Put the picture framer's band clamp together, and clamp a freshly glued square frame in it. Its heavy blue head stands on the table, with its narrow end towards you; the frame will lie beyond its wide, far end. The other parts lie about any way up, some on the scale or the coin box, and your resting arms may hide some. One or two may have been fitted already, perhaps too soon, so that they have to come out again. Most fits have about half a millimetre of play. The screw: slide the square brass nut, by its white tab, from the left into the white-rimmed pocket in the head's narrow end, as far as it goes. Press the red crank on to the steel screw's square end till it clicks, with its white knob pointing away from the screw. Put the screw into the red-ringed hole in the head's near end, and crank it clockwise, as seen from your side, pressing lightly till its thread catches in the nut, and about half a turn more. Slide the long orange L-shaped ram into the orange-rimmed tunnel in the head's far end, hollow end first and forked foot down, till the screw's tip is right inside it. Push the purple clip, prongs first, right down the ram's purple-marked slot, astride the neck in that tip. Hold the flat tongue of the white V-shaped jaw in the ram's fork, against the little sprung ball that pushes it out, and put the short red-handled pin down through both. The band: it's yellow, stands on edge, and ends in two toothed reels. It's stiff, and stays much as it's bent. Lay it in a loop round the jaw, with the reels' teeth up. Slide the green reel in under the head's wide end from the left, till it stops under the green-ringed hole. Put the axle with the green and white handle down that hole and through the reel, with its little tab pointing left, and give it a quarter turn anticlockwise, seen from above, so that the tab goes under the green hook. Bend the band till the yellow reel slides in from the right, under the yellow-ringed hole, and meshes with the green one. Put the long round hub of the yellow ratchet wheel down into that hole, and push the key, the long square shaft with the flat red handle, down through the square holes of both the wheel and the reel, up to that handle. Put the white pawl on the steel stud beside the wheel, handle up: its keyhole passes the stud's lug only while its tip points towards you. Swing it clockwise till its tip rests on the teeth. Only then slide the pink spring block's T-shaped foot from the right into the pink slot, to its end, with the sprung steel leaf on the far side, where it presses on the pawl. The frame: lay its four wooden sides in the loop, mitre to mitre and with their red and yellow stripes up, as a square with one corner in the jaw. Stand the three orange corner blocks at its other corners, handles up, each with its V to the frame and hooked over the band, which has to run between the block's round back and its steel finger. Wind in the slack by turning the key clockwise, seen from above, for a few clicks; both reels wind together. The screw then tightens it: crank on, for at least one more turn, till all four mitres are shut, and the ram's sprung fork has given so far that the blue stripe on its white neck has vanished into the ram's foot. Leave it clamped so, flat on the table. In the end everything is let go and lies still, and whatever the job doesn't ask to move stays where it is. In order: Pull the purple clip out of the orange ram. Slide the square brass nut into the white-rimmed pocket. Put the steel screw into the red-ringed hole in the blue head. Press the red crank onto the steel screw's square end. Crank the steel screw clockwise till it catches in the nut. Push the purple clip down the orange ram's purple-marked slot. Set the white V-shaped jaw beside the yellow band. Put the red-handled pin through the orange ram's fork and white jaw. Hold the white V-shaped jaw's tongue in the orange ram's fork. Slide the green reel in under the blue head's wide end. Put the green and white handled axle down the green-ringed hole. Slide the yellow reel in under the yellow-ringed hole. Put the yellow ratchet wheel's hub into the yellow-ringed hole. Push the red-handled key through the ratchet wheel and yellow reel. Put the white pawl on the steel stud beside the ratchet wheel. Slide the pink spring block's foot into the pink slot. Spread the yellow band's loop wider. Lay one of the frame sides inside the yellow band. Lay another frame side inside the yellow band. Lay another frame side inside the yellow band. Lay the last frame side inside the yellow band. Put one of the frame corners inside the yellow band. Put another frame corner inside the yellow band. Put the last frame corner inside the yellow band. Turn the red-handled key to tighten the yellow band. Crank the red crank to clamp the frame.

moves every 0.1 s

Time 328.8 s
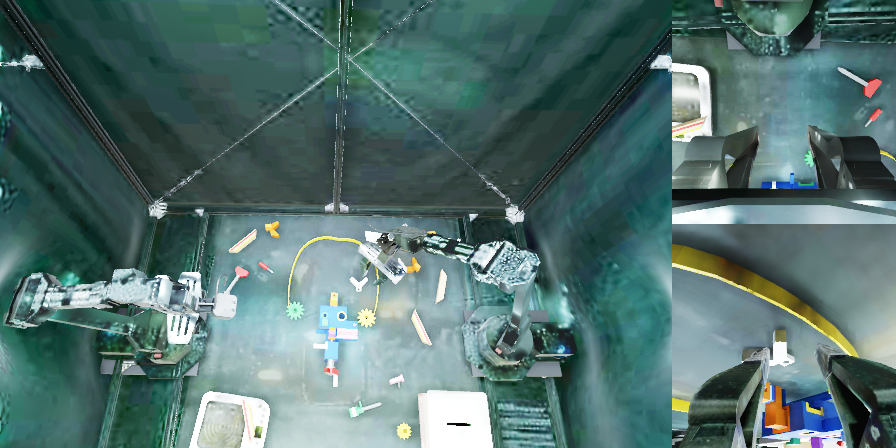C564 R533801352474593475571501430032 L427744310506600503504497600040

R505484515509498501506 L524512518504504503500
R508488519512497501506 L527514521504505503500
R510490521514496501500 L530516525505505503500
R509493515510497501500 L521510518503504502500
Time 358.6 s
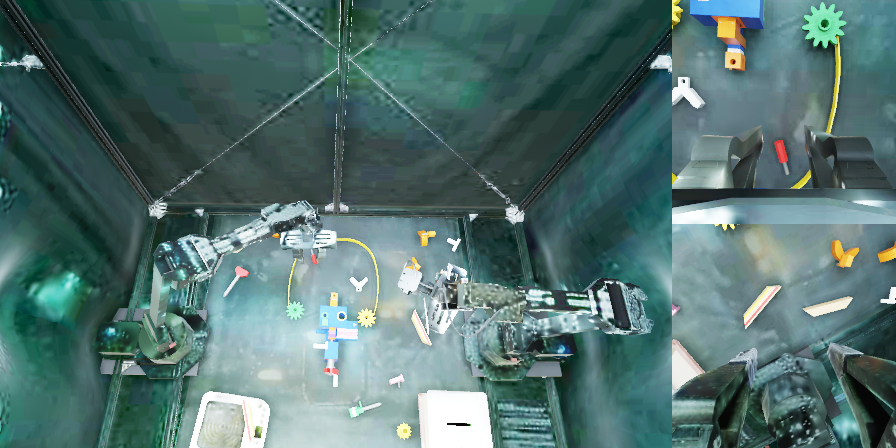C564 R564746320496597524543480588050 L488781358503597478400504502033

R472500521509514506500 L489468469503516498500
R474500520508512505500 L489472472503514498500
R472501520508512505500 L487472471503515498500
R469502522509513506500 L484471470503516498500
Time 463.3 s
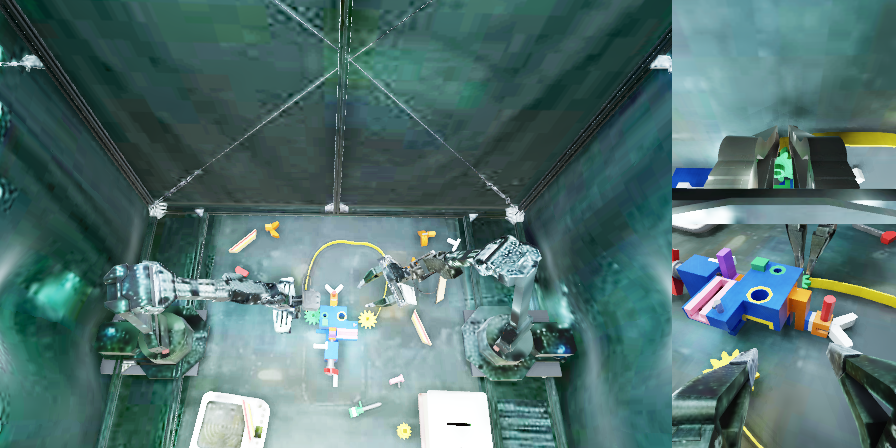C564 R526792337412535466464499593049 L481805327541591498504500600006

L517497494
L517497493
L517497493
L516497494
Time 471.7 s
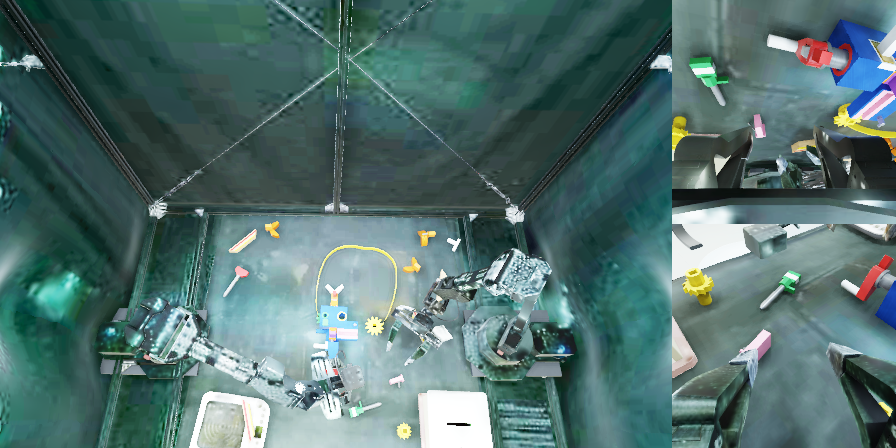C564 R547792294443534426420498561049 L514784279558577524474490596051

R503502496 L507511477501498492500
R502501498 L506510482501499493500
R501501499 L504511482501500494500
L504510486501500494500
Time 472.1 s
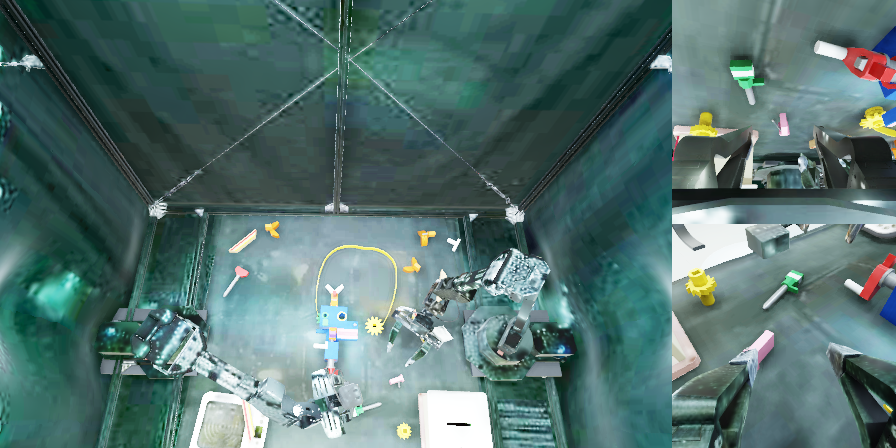C564 R548792294443534425420499560049 L516788269565572523472494596051

L503510489501499495500
L502508491501500496500
L502505497501499497500
L502504501501499497500
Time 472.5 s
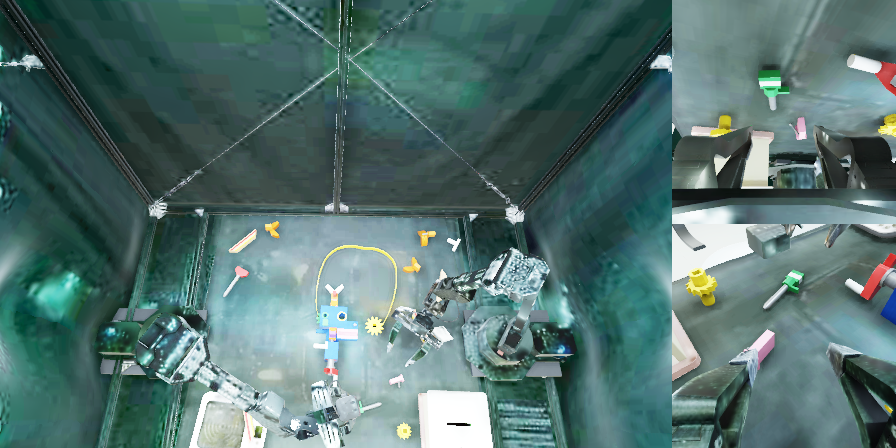C564 R548792293443534425420499560049 L517791263569570521473498596051

L502504503502499498500
L501504502502499498500
L501504502
L501504502501499498500
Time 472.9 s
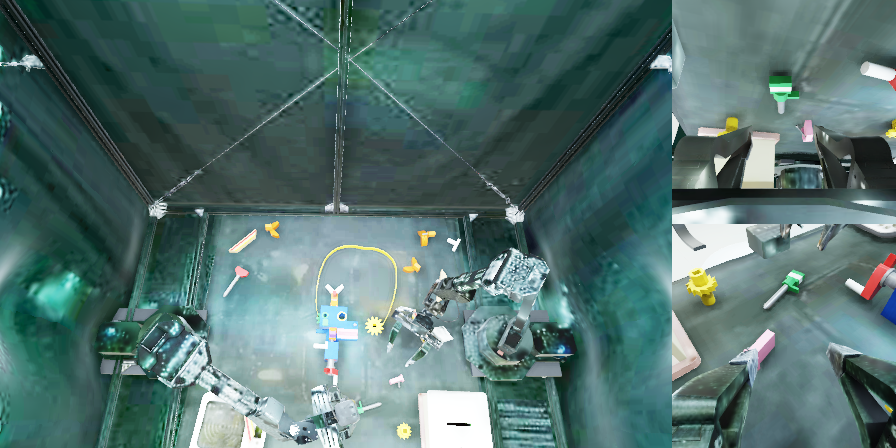C564 R548792293443534425420499560049 L517792261570568520473499596051

L501503502
L500503503501499498500
L500502506
L500500509
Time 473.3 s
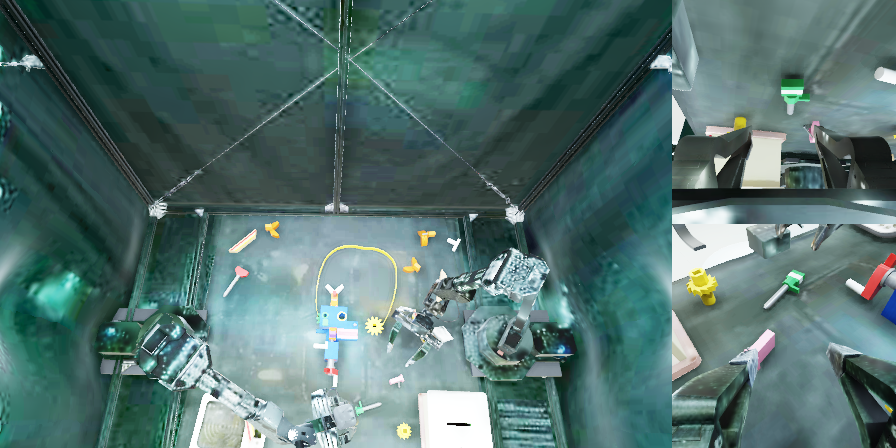C564 R548792293443534425420499560049 L517793258572567519474501597051

L500501511503498500500
L500501512503498500500
L500501511
L500501511
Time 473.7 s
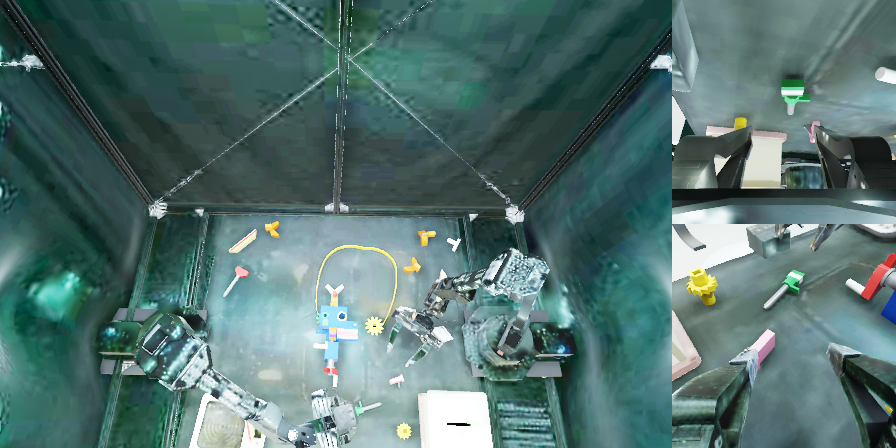C564 R548792293443534425420499560049 L517793258572567519474501597051

L500501511
L500500511
L500500511
L500500511
L500500511
L500500511
L499500511
L499500508
L500500506
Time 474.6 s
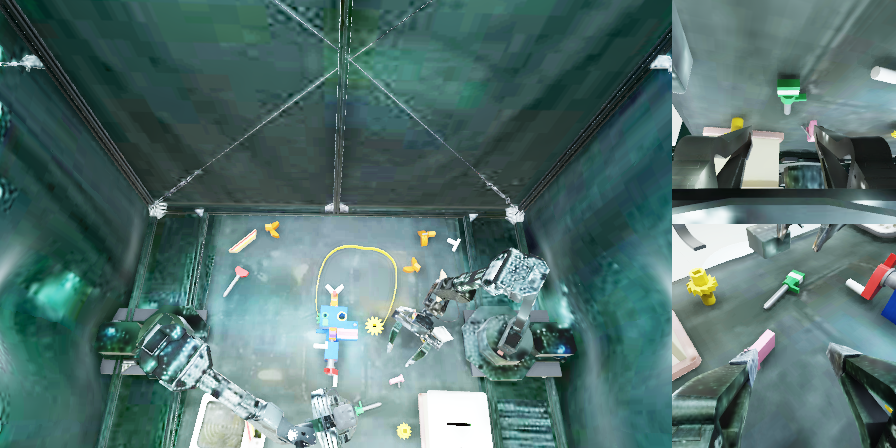C564 R548792293443534425420499560049 L517793259572566520474499597051

L500499505
L500500506
L500500506
L500500506
L500500506
L500500506
L500499505
L500500504
hold
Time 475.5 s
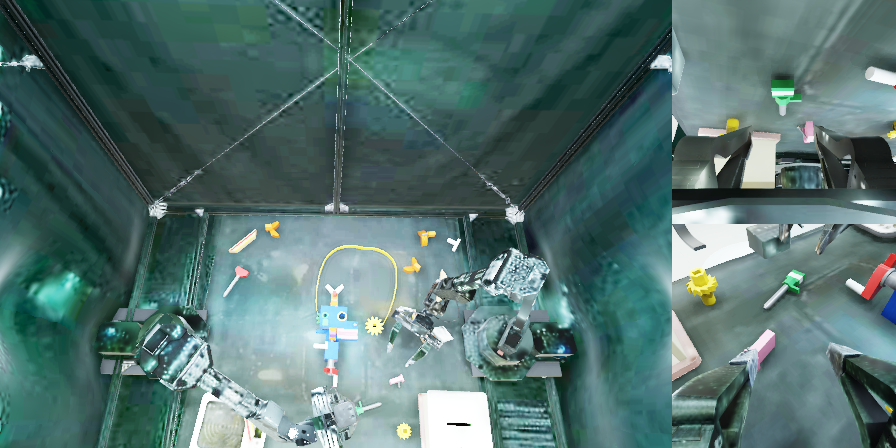C564 R548792293443534425420499560049 L517794260572566521473498596051

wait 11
L500498499
hold
hold
hold
L502506500
L504513500
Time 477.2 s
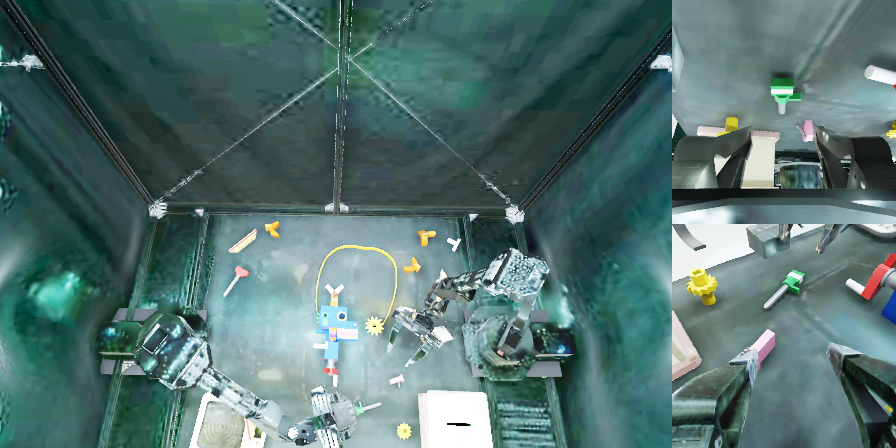C564 R548792293443534425420499560049 L518793260572566521472499596051

L505521501500500501494
L507527503501500502494
L505521502
L506518501
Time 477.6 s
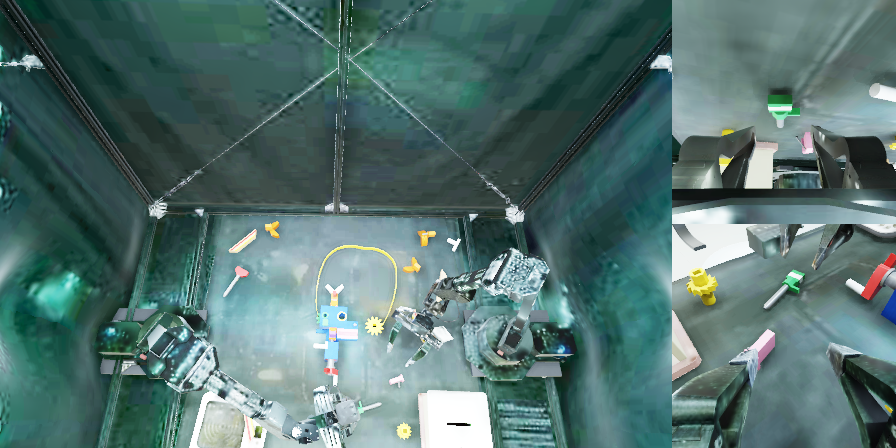C564 R548792293443534425420499560049 L519799261571567521472499596045

L506517500
L506518500
L505513499
L504512499
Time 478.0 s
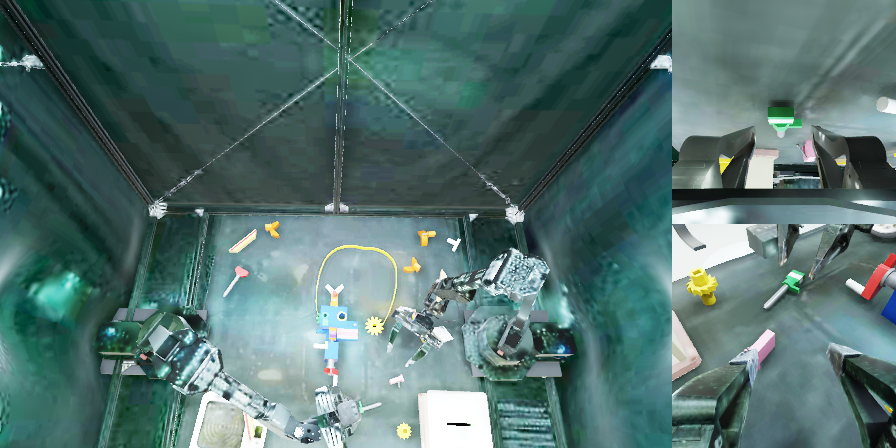C564 R548792293443534425420499560049 L520802261571567521472499596045

L503512499
L503514499
L503514500
L502515500
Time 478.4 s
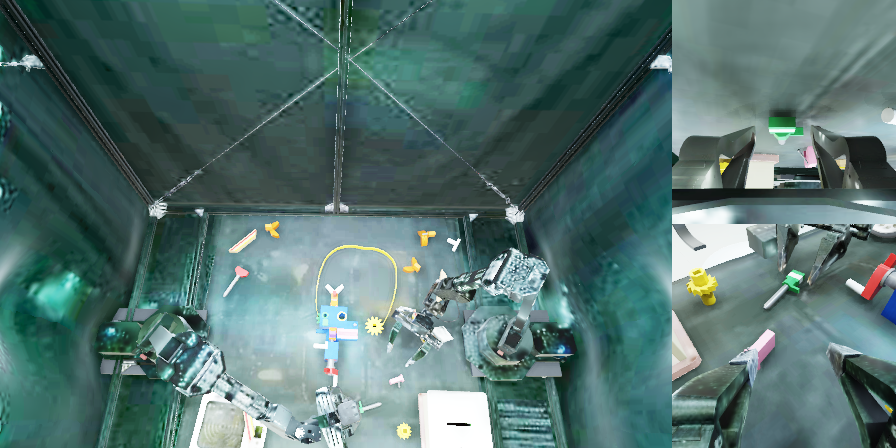C564 R548792293443534425420499560049 L520805261572567521472499596045

L502511500
L502508500
L501507500
L501507500
L501507500
L501507500
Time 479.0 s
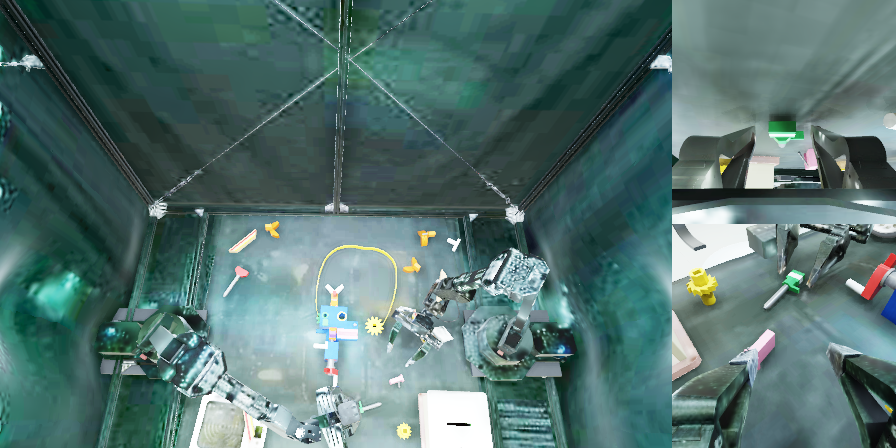C564 R548792293443534425420499560049 L520805261572566521472499596045

L501507500
L502505500
L501504500
L501503501
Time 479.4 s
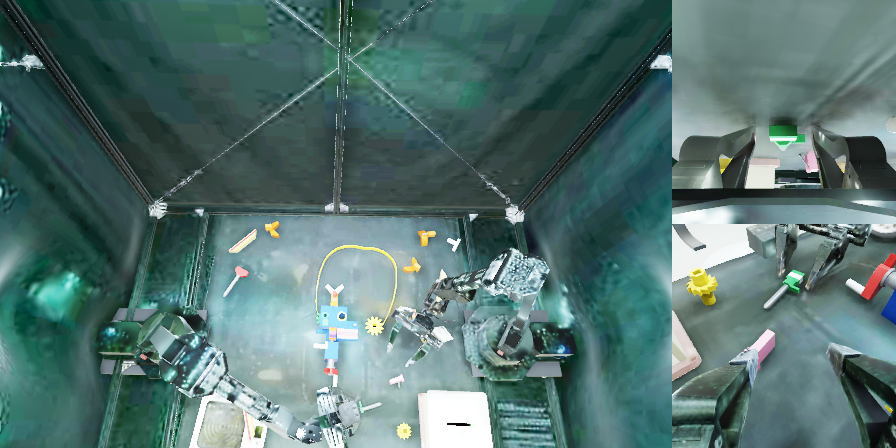C564 R548792293443534425420499560049 L521806261572566521473499596045

L500503500
L499503500
L499503500
L499503500
L499503500
L499503500
L499503500
L499503500
L500502500
L499501500
L499501501
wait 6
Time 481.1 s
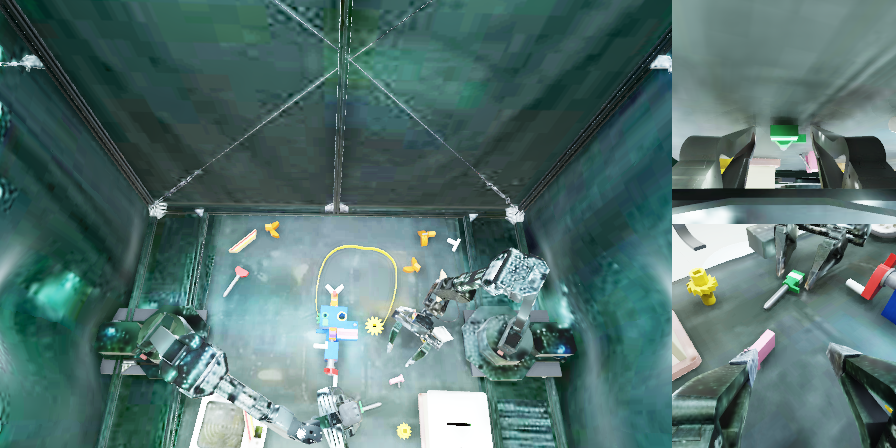C564 R548792293443534425420499560049 L521806261572567521473499596045

hold
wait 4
L499500501500500500460
L499500501500500500460
L499500501500500500468
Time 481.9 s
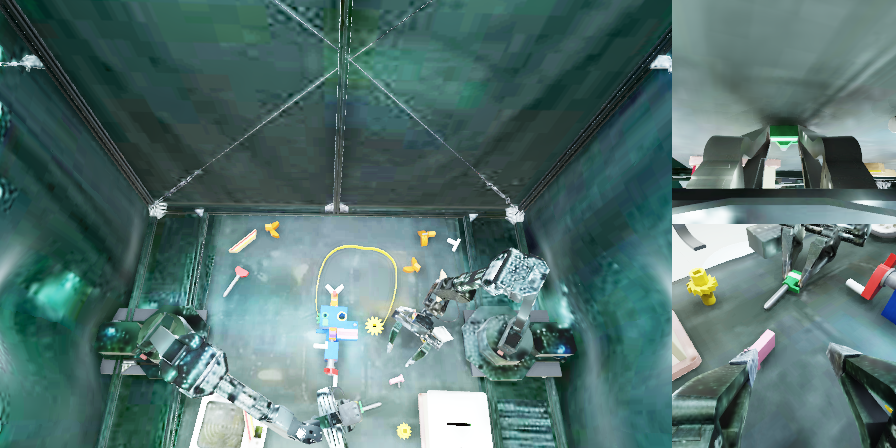C564 R548792293443534425420499560049 L521806261571567521473499596021

L500500501500500500479
L500500501500500500479
L500500501500500500479
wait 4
L500488501
L500477501
R500484500 L504464510499495499490
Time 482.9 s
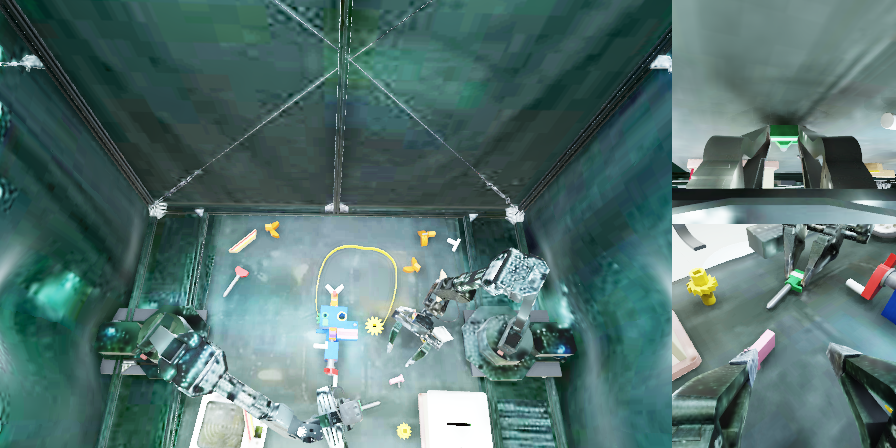C564 R548792293444534425420500560049 L520805262569569522472497596021

R500468500 L508454516498491498490
R498452502501501501500 L513448526496485498490
R496446504 L514446533495481498490
R489457516505505504500 L511453531494481499490
